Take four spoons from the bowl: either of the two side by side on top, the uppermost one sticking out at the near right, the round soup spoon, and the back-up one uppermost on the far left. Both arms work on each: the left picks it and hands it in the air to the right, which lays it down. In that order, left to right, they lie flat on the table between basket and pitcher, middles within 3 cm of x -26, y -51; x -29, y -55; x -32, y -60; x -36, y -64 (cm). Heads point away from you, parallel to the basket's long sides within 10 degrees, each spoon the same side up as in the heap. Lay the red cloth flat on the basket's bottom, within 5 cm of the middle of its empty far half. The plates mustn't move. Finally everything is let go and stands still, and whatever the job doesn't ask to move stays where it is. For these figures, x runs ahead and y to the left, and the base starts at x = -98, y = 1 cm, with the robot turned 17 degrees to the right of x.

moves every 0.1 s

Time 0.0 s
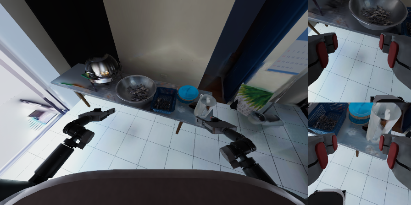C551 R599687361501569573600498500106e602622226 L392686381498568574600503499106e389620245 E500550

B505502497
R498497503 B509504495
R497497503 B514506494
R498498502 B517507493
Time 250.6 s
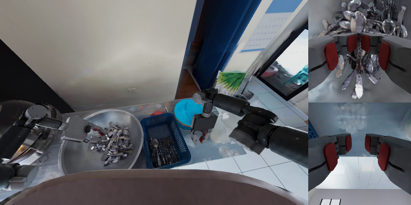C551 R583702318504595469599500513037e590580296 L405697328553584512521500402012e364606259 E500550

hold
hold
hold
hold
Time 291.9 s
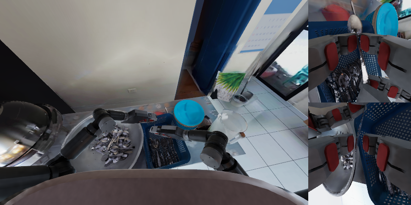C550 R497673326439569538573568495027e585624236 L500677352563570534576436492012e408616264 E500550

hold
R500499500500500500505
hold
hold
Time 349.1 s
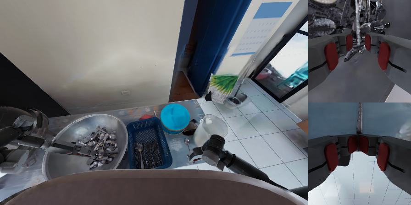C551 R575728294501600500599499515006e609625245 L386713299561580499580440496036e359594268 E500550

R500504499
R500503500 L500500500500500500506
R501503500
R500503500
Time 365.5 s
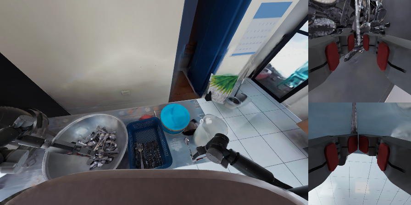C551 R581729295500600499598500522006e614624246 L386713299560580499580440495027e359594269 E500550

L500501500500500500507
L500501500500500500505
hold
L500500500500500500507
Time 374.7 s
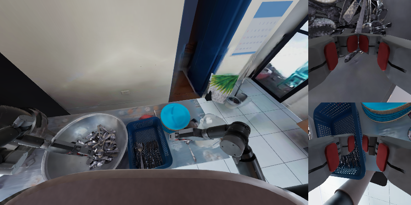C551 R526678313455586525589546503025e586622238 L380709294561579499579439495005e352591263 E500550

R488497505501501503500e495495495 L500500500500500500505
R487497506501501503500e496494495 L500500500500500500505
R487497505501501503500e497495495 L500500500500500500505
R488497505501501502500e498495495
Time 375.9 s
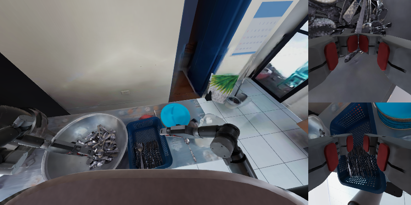C551 R511675320447578532583556500031e581622236 L380709294561579499579439495006e352591263 E500550

R489498504501501502500e501495496
R489498504501501502500e501495497
R488498505501501503505e501495497
R488498505501501503500e501495497
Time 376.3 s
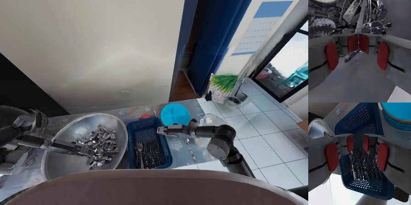C551 R505673322444575535580560500026e581622236 L380709294561579499579439495006e352591263 E500550

R489498505501501503500e501495498 L500500500500500500505
R488497505501501503506e501495498 L500500500500500500505
R487497505501502503500e500495498
R488498505e500495498
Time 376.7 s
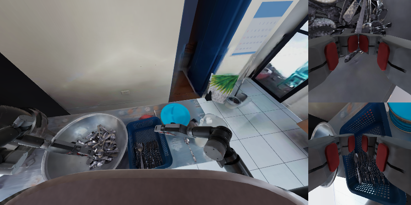C551 R500672324442572537578563499027e581622235 L380709294561579499579439495006e352591263 E500550

R490499504501501502500e501494499
R490498504e502495498
R491498503500501502500e502495499
R492498504e502495498
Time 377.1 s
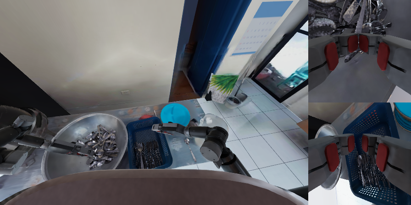C551 R496671326440570538576565498024e581622236 L380709294561579499579439495006e352591263 E500550

R493499504501501502505e502495498
R493499503e504495497
R494499502500501501500e503495499
R495499501500501501505e502495498
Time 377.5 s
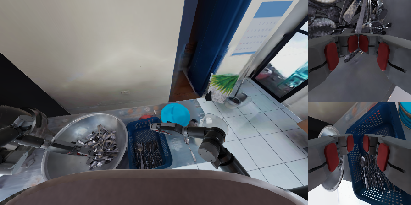C551 R493670328439569540574567498030e581622236 L380709294561579499579439495006e352591263 E500550

R496499502e503495498
R496500502501500501500e503495498
R496499502e503495498
R497499502e502495499
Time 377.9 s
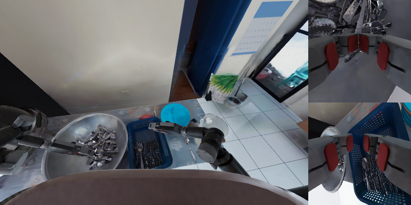C551 R491670328438567541573568499029e581622236 L380709294561579499579439495006e352591263 E500550

R497500501500501501500e502495498
R497500501e502495497
R498500501500500501505e502495499
R498499501e502495499
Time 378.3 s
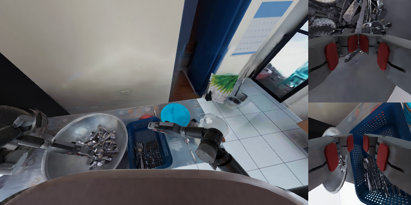C551 R490670329438566541572569498026e581622237 L380709294561579499579439495006e352591263 E500550

R498500501e502495499
R498500501500500500505e502495499
R498500501e502495498
R498499501501501501500e502495497
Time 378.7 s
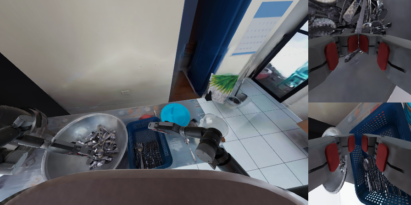C551 R489670329438567541572569498023e581622237 L380709294561579499579439495006e352591263 E500550

R498499501e502495497
R498500501e501494499
R498499501e500494500
R498500501e501494499
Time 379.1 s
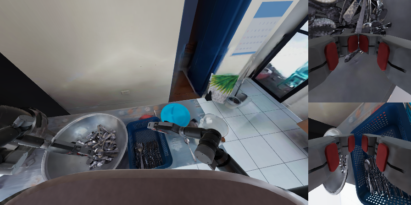C551 R488670330437566542572570498027e581622237 L380709294561579499579439495006e352591263 E500550

R497500501500500501506e501495499
R498500501e502495498
Re501495499
Re501495498
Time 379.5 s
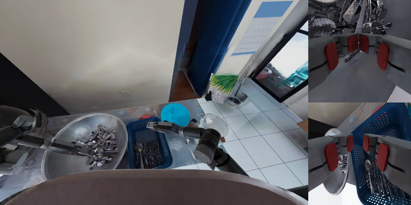C551 R488670330437565542571570498029e581622237 L380709294561579499579439495006e352591263 E500550

Re501495499
Re502495499
Re502495499
R500500500500500500506e501495498
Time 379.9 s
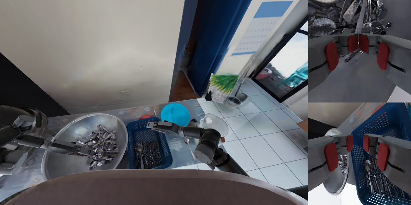C551 R488669330437565542571570498030e581622237 L380709294561579499579439495006e352591263 E500550

Re501495498
Re501495499
Re502495499
Re501495499
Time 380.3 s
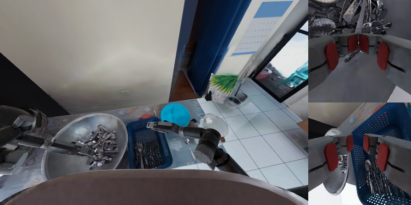C551 R488670330437565542571570498028e581622237 L380709294561579499579439495006e352591263 E500550

Re501495498
Re501495499
R500500500500500500506e501495499
Re501495499
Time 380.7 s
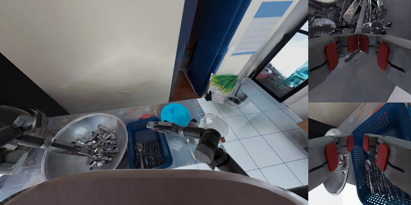C551 R488669330437565542571570498026e581622237 L380709294561579499579439495006e352591263 E500550

Re501495499
R500500500500500500505e501495499
Re501495499
Re501495498
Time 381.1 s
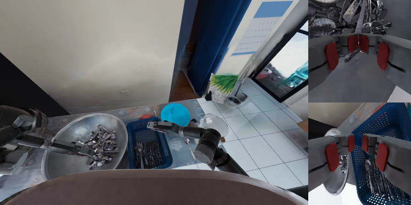C551 R488669330437565542571570498025e581622237 L380709294561579499579439495006e352591263 E500550

Re501495499
R500499500500500500505e502495499
Re502495499
Re501495498
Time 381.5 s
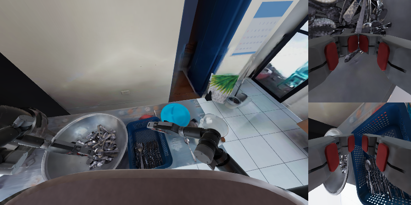C551 R488670330437565542571570498027e581622237 L380709294561579499579439495006e352591263 E500550

Re501495498
Re502495498
Re502495499
Re501495498
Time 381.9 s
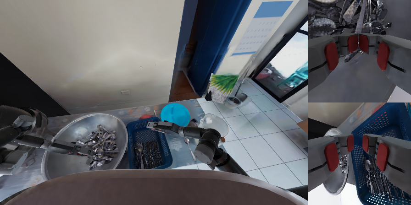C551 R488670330437565542571570498029e581622237 L380709294561579499579439495006e352591263 E500550

Re501495498
Re502495498
Re502495498
R500500500500500500505e501495498
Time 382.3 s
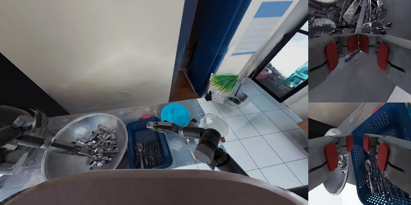C551 R488670330437565542571570498031e581622237 L380709294561579499579439495006e352591263 E500550

Re501495498
Re502495498
R500500500500500500506e502495499
Re502495498
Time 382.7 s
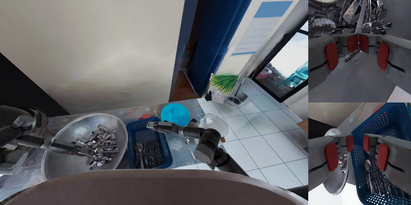C551 R488670330437565542571570498027e581622237 L380709294561579499579439495006e352591263 E500550

Re501495498
Re501495498
Re502495498
Re502495499
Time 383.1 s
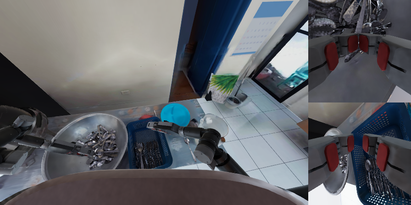C551 R488670330437565542571570498025e581622237 L380709294561579499579439495006e352591263 E500550

Re501495498
R500500500500500500505e501495498
Re502495498
Re502495499
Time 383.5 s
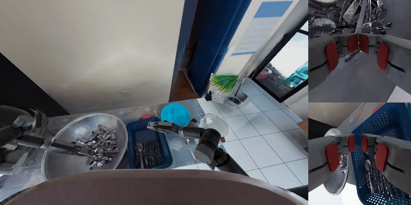C551 R488670330437565542571570498026e581622237 L380709294561579499579439495006e352591263 E500550

R500500500500500500506e501495498
Re501495498
Re502495498
Re502495499
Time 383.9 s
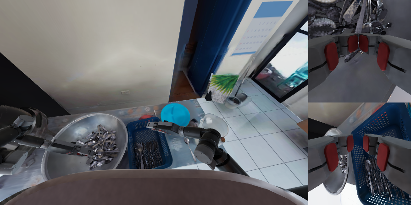C551 R488670330437565542571570498030e581622237 L380709294561579499579439495006e351590263 E500550

Re501495498
L494492500501500501500
L489484500502500502500
R500500499500500500506 L487480501503502503540
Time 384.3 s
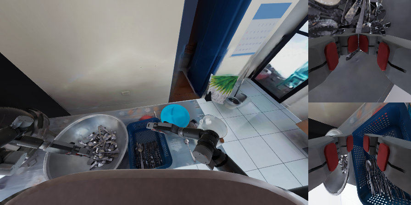C550 R492675338437565542571570499030e587626244 L383713301560580500580441494006e356594269 E500550

L494487500502501504540
L494492502502499504529e489503460
R501506499 L497489499503500504515e481515439
R500508500 L497486498506503508535e479511432
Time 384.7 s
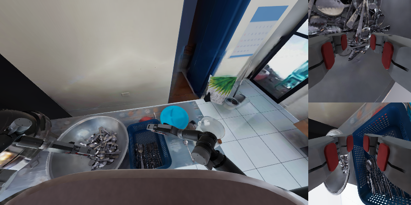C550 R494677337436565542571570499028e590623243 L382711301553584505584447491072e355596252 E500550

R500507500 L498485503509504512532
R500505500 L502489505508504511510
R500503500500500500505 L505494506505503508500
L505497508504502507506
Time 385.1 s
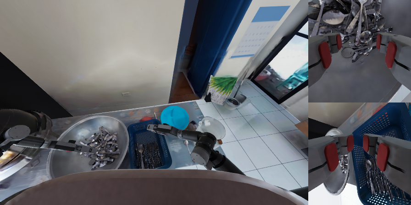C550 R494678337436565542571571499026e591623242 L383706305541590512591461483090e351597237 E500550

L506495510505502505500
L506497507504502504500
L505497508504501505500
L506497507503501504500
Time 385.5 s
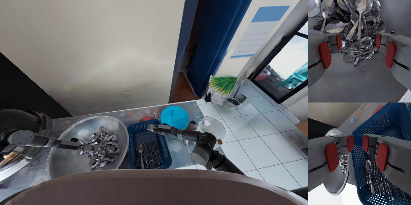C550 R494679337436565542571571499025e591623242 L385705309534592516593469479091e352599233 E500550

L505498506503501504500
R500500500500500500506 L505498506503501504500
L505498505502501503500
L503498504
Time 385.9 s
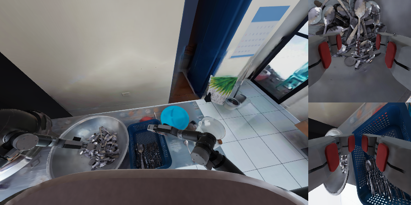C550 R494679337436565542571571499027e591623242 L387704311530593519594475476091e353600232 E500550

L503498504502501502500
L503499505502501503500
L503499504
L502498504501500502500
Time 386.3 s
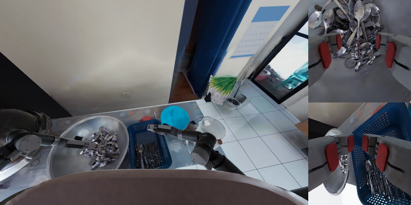C550 R494679337436565542571571499025e591623242 L388704313528594521594478475091e354601232 E500550

R500499500500500500505 L502498504502500502500
L503499503
L502499502501501501500
R500499500500500500505 L502499502
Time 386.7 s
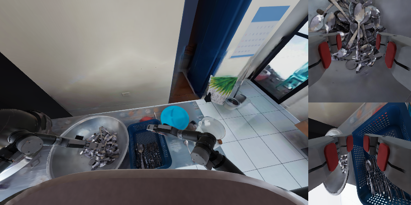C550 R494679337436565542571571499030e591623242 L389704315525594523595481474091e355602232 E500550

L502499502501500501500
L501499502501500502500e505505498
L502498502
L502499502501500501500
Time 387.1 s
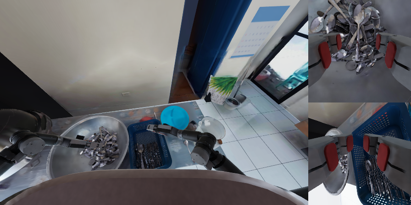C550 R494679337436565542571571499028e591623242 L390704316523594524595483473091e356604232 E500550

L501499503
L502498503
R499500500500500500506 L502499501501500501500
L501499502
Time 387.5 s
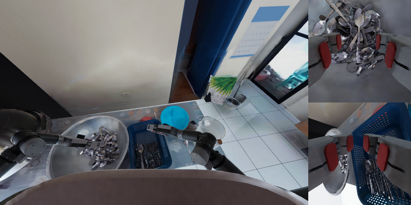C550 R494679337436565542571570499027e591623242 L390703317522594525595485473091e357604231 E500550

L502499501501501501500
L501499502
L501499502
hold
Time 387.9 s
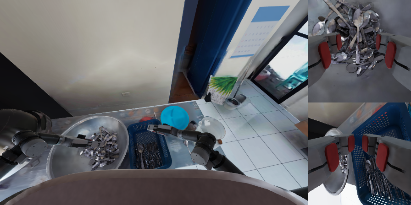C550 R494679337436565542571570499026e591623242 L391703317522594526595486472091e357605231 E500550

hold
hold
hold
hold
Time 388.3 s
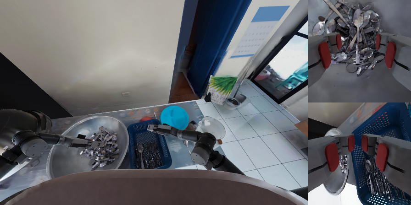C550 R494679337436565542571570499027e591623242 L391703317522594526595486472091e357605231 E500550

R500499500500500500505
hold
hold
hold
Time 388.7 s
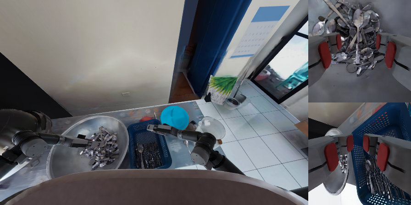C550 R494679337436565542571570499030e591623242 L391703317522594526595486472091e357605231 E500550

hold
hold
hold
R500499500500500500505
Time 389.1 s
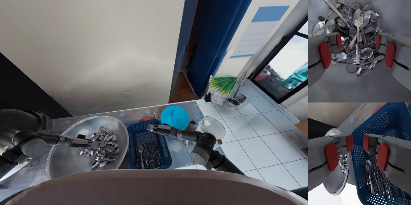C550 R494679337436565542571570499031e591623242 L391703317522594526595486472091e357605231 E500550

hold
hold
hold
hold
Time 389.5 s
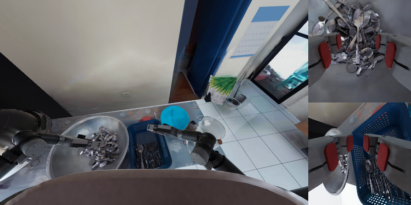C550 R494679337436565542571570499028e591623242 L391703317522594526595486472091e357605231 E500550

hold
hold
R500500500500500500506
hold
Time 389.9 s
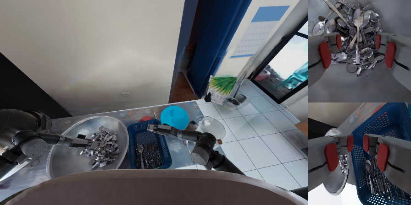C550 R494679337436565542571570499026e591623242 L391703317522594526595486472091e357605231 E500550

hold
hold
hold
hold
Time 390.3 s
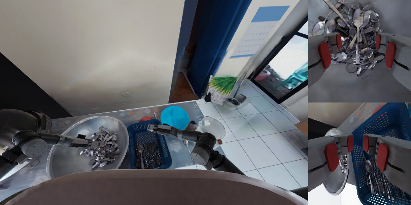C550 R494679337436565542571570499025e591623242 L391703317522594526595486472091e357605231 E500550

hold
R500499500500500500506
hold
hold
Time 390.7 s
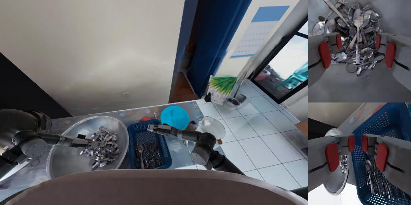C550 R494679337436565542571570499026e591623242 L391703317522594526595486472091e357605231 E500550

hold
hold
hold
hold
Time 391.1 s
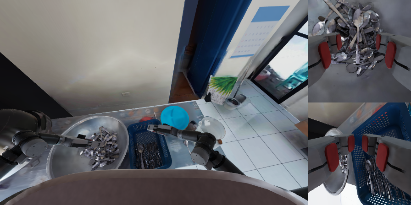C550 R494679337436565542571570499027e591623242 L391703317522594526595486472091e357605231 E500550

R500499500500500500505
hold
hold
R501500500500500500505
